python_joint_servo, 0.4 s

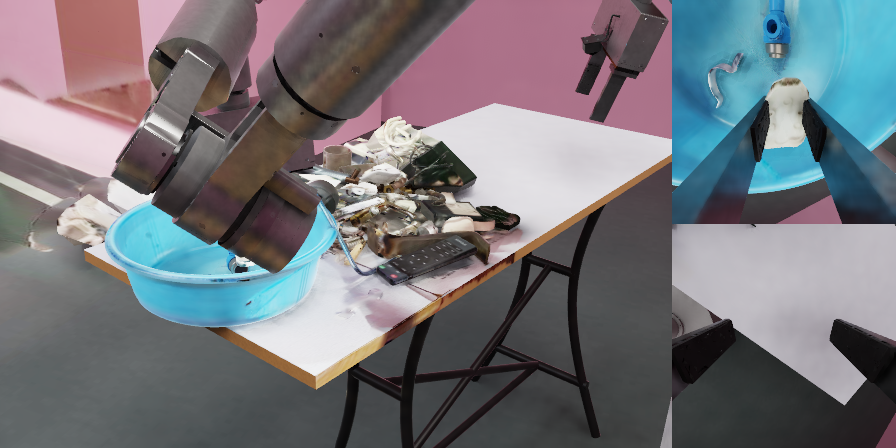R joints 134 -60 -92 -116 43 137 -19, 407 -426 146, 29 1 -96, 63 -75 18, 94. L joints -133 -85 143 -87 -44 107 -32, 523 222 70, -5 -7 -100, -45 -89 8, 27. Camera -113 776 467, 61 -68 -40, -74 -67 0
right.servo_j([2.344, -1.052, -1.606, -2.023, 0.759, 2.392, -0.328])
right.gripper.move(0.094)
left.servo_j([-2.324, -1.477, 2.503, -1.522, -0.760, 1.866, -0.554])
left.gripper.move(0.027)

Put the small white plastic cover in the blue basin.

left.servo_j([-2.287, -1.436, 2.506, -1.526, -0.748, 1.831, -0.509])
left.gripper.move(0.000)
